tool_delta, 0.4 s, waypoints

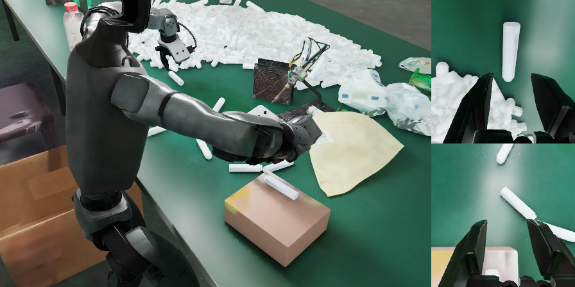R 91 596 722, -44 74 51, 72 -4 69, 40. L -138 634 1227, 4 98 21, -84 14 -52, 38. Camera 693, 0 61 79, 100 0 0

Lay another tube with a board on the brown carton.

R574507616481516520501 L610483483500504554504
